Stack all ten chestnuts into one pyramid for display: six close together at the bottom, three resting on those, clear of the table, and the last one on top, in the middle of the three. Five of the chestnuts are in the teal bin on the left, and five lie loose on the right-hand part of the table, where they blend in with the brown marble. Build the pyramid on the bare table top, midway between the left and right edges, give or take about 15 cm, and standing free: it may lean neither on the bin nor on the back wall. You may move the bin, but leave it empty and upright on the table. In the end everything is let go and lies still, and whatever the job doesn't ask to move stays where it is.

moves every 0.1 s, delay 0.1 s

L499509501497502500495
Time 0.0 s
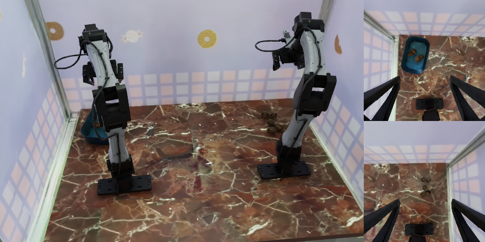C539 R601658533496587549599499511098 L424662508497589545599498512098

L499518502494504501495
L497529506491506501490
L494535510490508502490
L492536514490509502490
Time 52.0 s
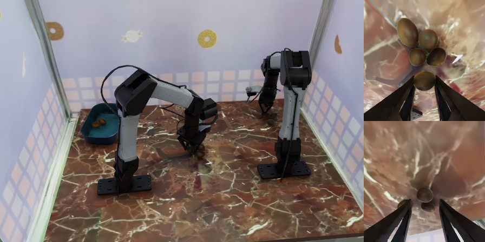C539 R596727553501600499536501593053 L505727480499600500579500439039

R502512497 L500513496
R502510498 L499511498
R502509498 L499509498
R502507498 L499505498
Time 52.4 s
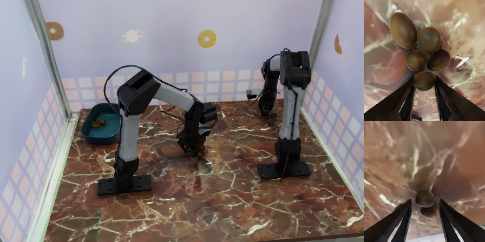C539 R596731552501600499536501593053 L505731480499600500579501439039

R501507498 L500506498
R502507498 L501507498
R502509498 L500509498
R501507498 L499506497
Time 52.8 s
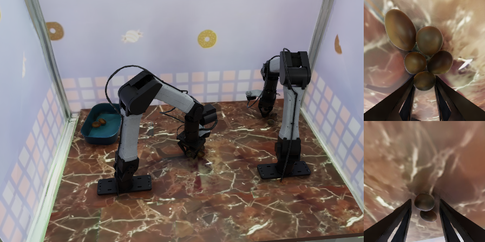C539 R596733552501600499536501593053 L505733480499600500579500439039

R502504498 L500503497
R502502498 L500501498
R501502499 L501501498
R502502499 L501501498
R502501499 L501501498
R502501498 L501501498
R501501499 L500501498
R502501499 L500500498
R502501499
R502501499
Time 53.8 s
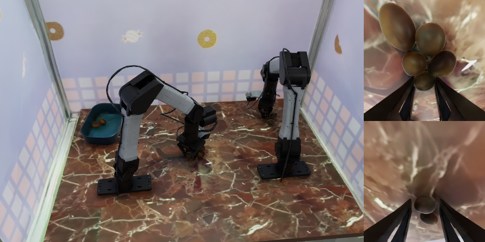C539 R596733552501600498536501593053 L505734480499600499579501439039

R501501499
R501501499
R501501499
R501501499
R501501499
R501501499499500501495 L500499500500499500514
R501501499499500501495 L500499500500500500511
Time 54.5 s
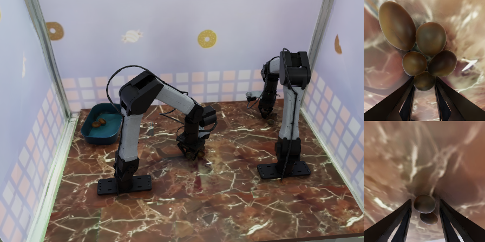C539 R596733552501600498536501593051 L505734480499600499580501440044

R501501499499500501490 L500499500500500500506
R500500499500500501490
R500500499500500501490
R500500499500500501490
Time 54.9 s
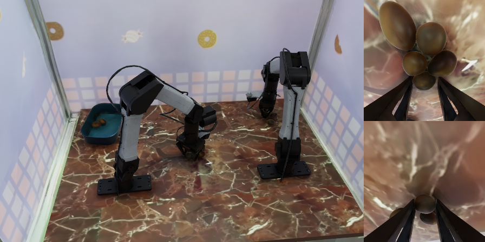C539 R596734552501600498536502593039 L505734480499600499580501440050

R500500500500500501490
R500500500500501501490
R500500499500501501495
R500500499500501501495
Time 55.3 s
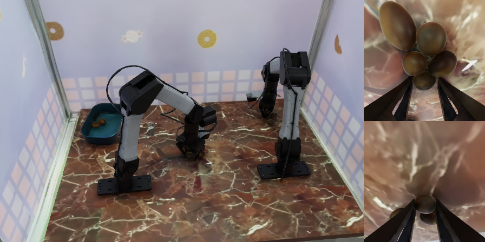C539 R596734552501600498536502593038 L505734480499600499580501440050

R500491503502500501495 L504491503501500498500
R500482506504501501505 L508484505502500496500
R500471506504501501500 L509473506502500495500
R499461508505501501500 L511463507503500495500
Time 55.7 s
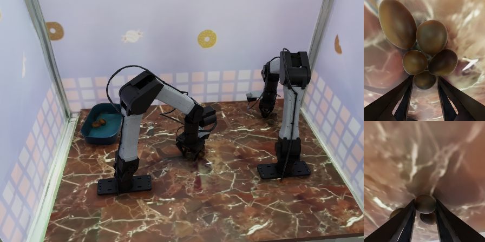C539 R597733551501600496536503593038 L504733479498600499580501440050

R491457509506500501500 L511461519503501494500
R484458510508499501500 L509466530503502494500
R476464505507499501500 L503474540503502495500
R470469501507499501500 L499479542502504497500
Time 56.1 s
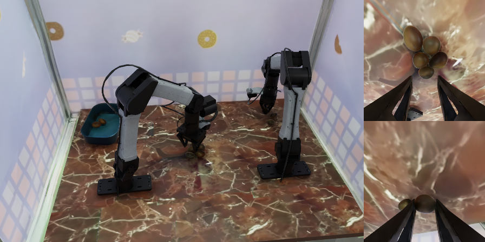C539 R594726551501600496534503594038 L505723486501600501581499442050

R468472498506499501500 L495485542501506498500
R469473495506500501500 L493490541500507499500
R470477492505500501500 L490492540500507499500
R471479489504501501500 L489492540501507499500
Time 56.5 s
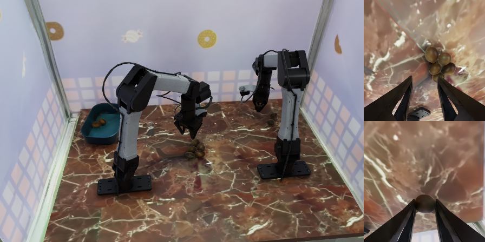C539 R584722550501600500530500595038 L502719500502600501581499441050

R472482485502501501500 L486492539501507499500
R472484483 L484493538501507499500
R472485483502501501500 L482494537500507499500
R472485482 L480495536500508499500
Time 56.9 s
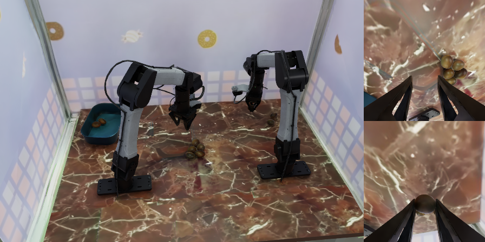C539 R575720545501600500527500596038 L495717511502600501580499440050

R473485481502501501500 L478496535500508499500
R473486479 L476496534500508499500
R474487479501501501500 L475496532500507500500
R475488478 L473497531501507499500
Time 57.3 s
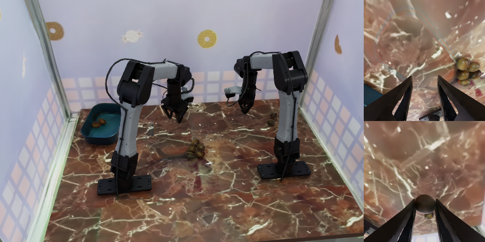C539 R567719539501600499524500597038 L486716522501600500578499438050

R476488478501501501500 L471497529501507499500
R476488477 L469498528500507500500
R476488477502501502500 L468498526500507500500
R476489476 L467499525501507500500
